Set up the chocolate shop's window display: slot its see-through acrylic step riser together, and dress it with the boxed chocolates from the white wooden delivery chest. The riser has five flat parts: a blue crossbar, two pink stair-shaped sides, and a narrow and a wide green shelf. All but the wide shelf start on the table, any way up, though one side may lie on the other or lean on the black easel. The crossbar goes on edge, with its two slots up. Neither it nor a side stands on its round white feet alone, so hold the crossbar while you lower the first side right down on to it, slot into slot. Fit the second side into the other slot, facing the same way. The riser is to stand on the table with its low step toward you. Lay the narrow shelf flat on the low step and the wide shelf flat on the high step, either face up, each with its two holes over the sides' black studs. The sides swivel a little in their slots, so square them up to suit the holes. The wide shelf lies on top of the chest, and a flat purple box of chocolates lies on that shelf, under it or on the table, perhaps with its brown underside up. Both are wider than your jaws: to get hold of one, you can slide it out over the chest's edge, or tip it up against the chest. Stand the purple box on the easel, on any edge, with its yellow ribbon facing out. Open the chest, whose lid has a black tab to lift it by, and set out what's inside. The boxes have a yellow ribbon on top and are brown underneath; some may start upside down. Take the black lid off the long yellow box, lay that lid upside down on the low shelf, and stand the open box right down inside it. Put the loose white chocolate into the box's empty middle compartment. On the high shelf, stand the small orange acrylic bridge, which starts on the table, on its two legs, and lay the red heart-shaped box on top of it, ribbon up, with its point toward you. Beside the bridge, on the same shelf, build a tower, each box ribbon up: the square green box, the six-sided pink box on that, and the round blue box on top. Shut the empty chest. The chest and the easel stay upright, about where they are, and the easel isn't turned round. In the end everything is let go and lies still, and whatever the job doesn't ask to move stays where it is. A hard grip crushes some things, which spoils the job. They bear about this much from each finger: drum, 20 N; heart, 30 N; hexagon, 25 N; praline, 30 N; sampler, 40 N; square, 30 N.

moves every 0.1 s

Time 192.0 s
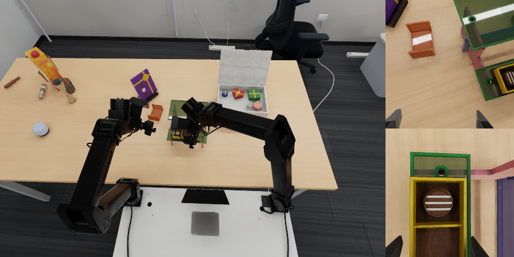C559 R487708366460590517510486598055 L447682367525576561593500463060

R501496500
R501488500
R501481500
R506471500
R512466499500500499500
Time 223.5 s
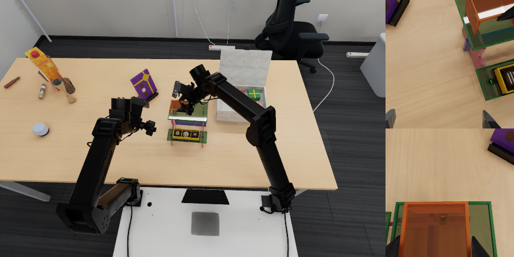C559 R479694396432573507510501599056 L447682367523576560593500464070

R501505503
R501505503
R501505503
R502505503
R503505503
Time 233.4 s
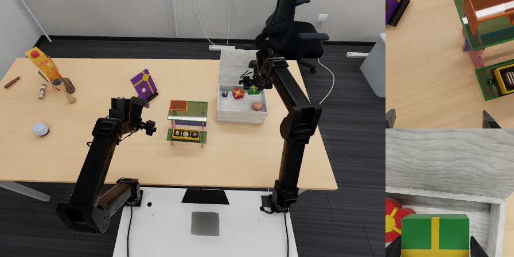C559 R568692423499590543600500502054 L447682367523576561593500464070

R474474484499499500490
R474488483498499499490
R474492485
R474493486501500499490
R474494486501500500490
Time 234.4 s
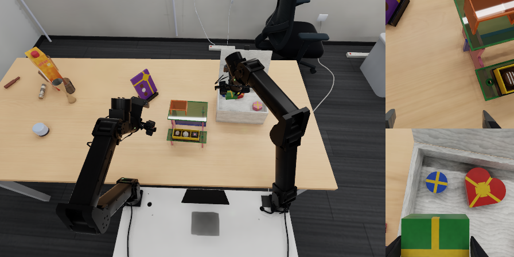C559 R539688411496591541600500510054 L447682367523576561593500464070

R475500488500500500490
R475501488
R475503489500500499490
R475503489
R475502489501500499490
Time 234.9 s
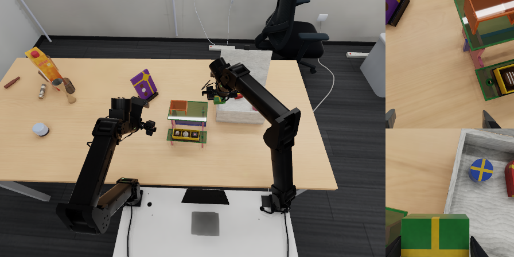C559 R525689405495591540599500512054 L447682367523576561593500464070

R475503489501500499490
R475504489501499499490
R475506490
R476506491501500499490
R486503495
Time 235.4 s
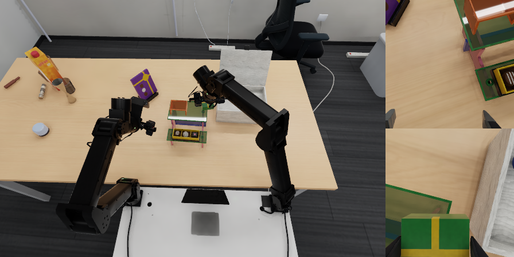C559 R511692400494592540599500516054 L447682367523576561593500464070

R489502496
R491502497501501499490
R489503496
R490503496
R496500499
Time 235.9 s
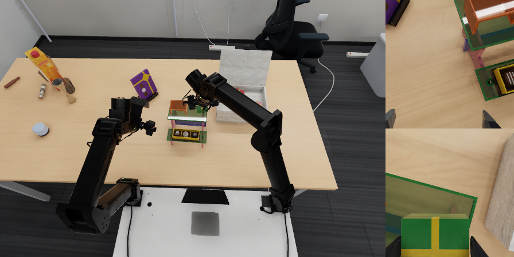C559 R505694397493592540599500517054 L447682367523576561593500464070

R499499499
R499500499
R496501498501500499490
R495501498
R495500499
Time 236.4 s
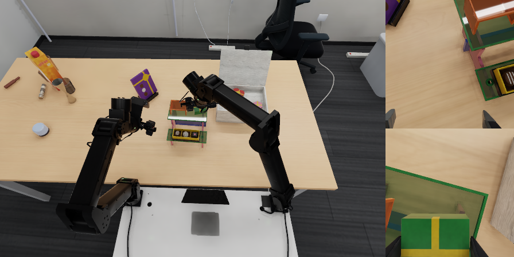C559 R503695396493592539598500517054 L447682367523576561593500464070

R497500500
R500499501
R502498502
R502498503
R502498503
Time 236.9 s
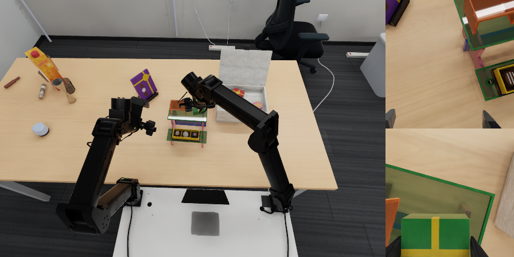C559 R501695396493591540598500517054 L447682367523576561593500464070

R503498502
R503499501
hold
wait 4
R500501500
R500503500
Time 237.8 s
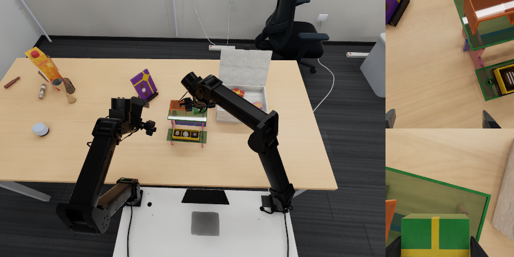C559 R502695396494591540599499517054 L447682367523576561593500464070

R500505500
R499505501
R499504501
R499505502
R499502501
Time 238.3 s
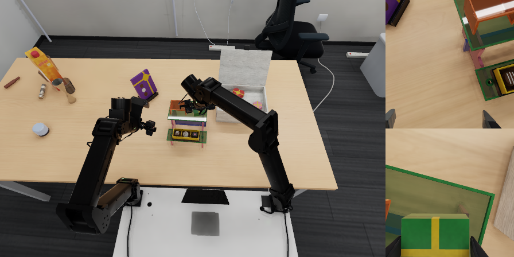C559 R502698396495591540599499516054 L447682367523576561593500464070

R500500500500500500490
R500500500
hold
hold
hold
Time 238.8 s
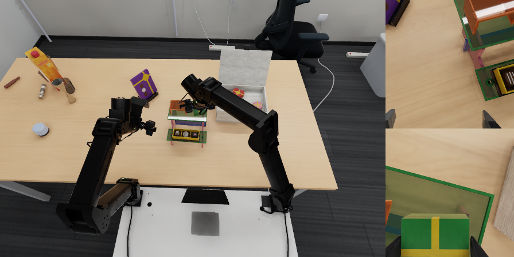C559 R502698396495591540599499516054 L447682367523576561593500464070

hold
hold
hold
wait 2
R500500500500500500514
R500500500500500500511
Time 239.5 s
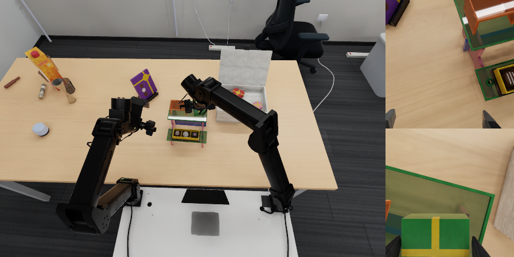C559 R502698396495591540599498516060 L447682367523576561593500464070

R500497499500500500507
R500495498
R503484492
R506473487
R513475491502499501500
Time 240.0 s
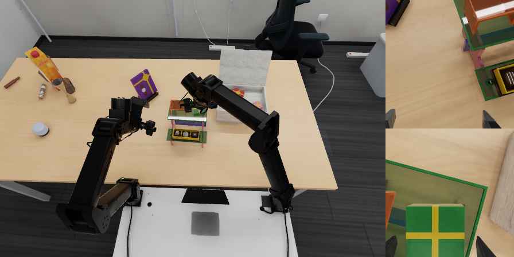C559 R504693394495592540599498516064 L447682367523576561593500464070

R520481499504499502500
R525494509505499501500
R527501515506498501500
R526503517506497502500
R524501517506497503500
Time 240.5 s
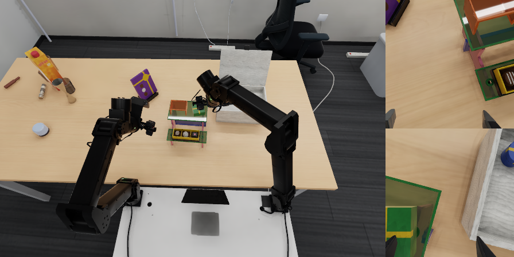C559 R517692398494589546599498516064 L447682367523576561593500464070

R523501517506496503506
R523501516506496503506
R524501516506496503505
R523501516507496503500
R523501516507496502500
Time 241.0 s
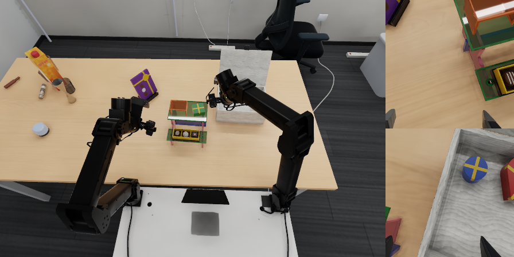C559 R531695405491585552598498519071 L447682367523576561593500464070

R523501516506496502500
R524501516506496503500
R524501516506496503500
R523501516507496503500
R521501516507496502500
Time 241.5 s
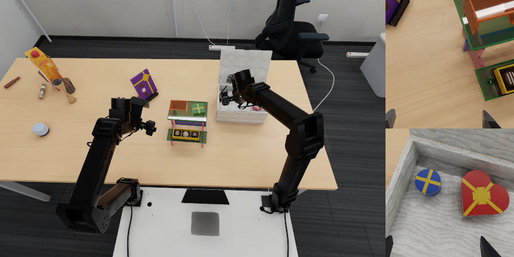C559 R545697411489581558598499521071 L447682367523576561593500464070

R511499510505496502500
R509498509504496502500
R509498508504496502500
R511498508504497502500
R509498507504498502500
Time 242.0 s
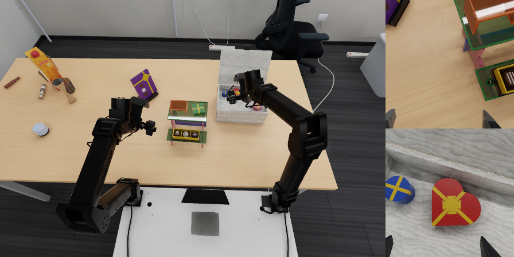C559 R552699415487578561597499522071 L447682367523576561593500464070

R505497506504497502500
R504497505503497502500
R503497504503497501500
R502498504503498501500
R503499503503498502500
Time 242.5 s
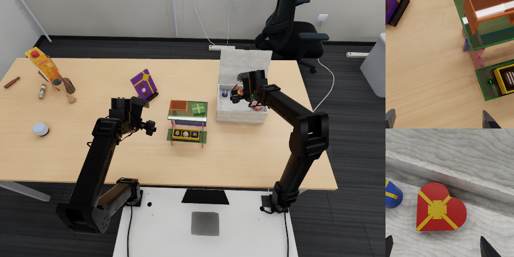C559 R556699417486576563597499523071 L447682367523576561593500464070

R502498503502498502500
R500497502502497501500
R497496502502497501500
R496496501502498502500
R496496501
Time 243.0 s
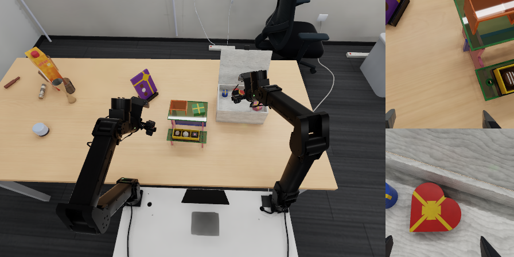C559 R557700418486576564597499524071 L447682367523576561593500464070

R496496501
R497497500
R497497500
R498498500
hold
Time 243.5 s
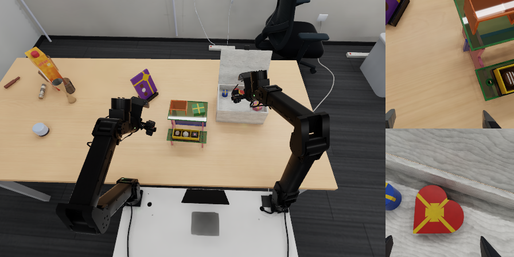C559 R556699418484575564597500525071 L447682367523576561593500464070

hold
hold
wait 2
R498506506
R496511512500499499500
R495516517
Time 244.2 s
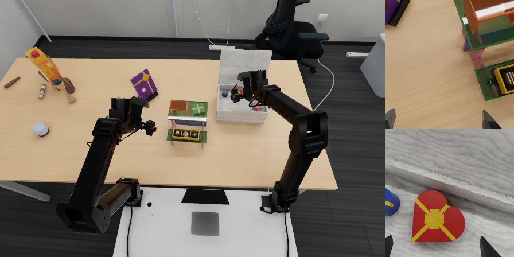C559 R556701420484575564597500525071 L447682367523576561593500464070

R495517518499498499500
R496512515
R497508511
R499504506501500500495
R500502504501500500495
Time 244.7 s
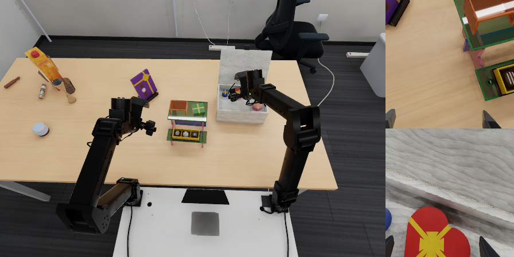C559 R554705425483575564596499526068 L447682367523576561593500464070

R501502502500500500490
R501503500499500500490
R501502500499500500490
R501501500499500500490
R499486499499499500490
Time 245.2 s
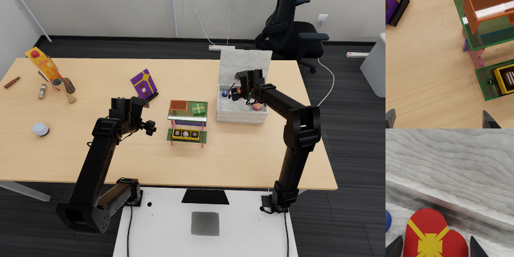C559 R554704425482575564596500527054 L447682367523576561593500464070

R497472498499499499490
R488458495500497500495
R480450490500496500495
R473461487500494500495
R472474485500494499505
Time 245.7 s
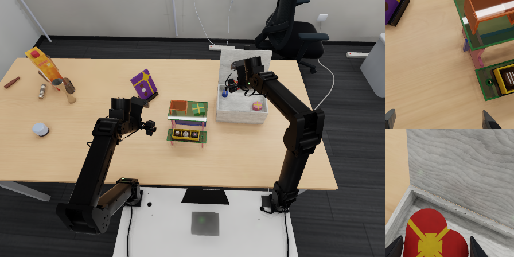C559 R545687423477574563594500534053 L447682367523576561593500464070

R472488485499494499500
R473492486499495499500
R473491488500495499500
R472491488501495499500
R472492488501495500500
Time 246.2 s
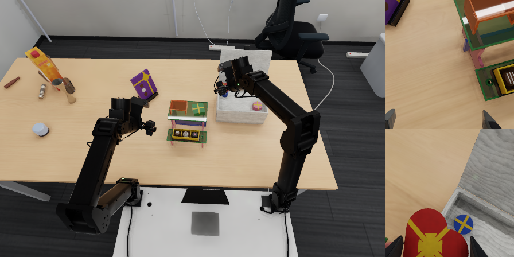C559 R530683417471575560590500544053 L447682367523576561593500464070

R472494488500495500500
R472494489500495500500
R472497489500495499500
R472500488499495499500
R471500488500494499500
